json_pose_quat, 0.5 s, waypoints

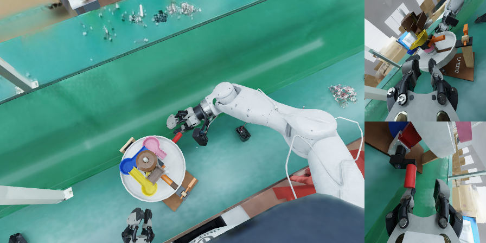R 463 -70 86, 0 94 -34, 51 29 81, 47. L 228 129 206, 84 -54 -4, -46 -66 -59, 20. Camera 216 4 910, 29 -14 -95, -44 -90 0
{"right": {"position": [0.463, -0.070, 0.086], "rotation": [0.153, -0.217, -0.790, -0.553], "gripper": 0.047}, "left": {"position": [0.228, 0.129, 0.206], "rotation": [0.020, -0.593, 0.410, -0.693], "gripper": 0.020}}

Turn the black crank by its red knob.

{"right": {"position": [0.441, -0.081, 0.103], "rotation": [0.154, -0.216, -0.790, -0.553]}, "left": {"rotation": [0.017, -0.594, 0.413, -0.690]}}
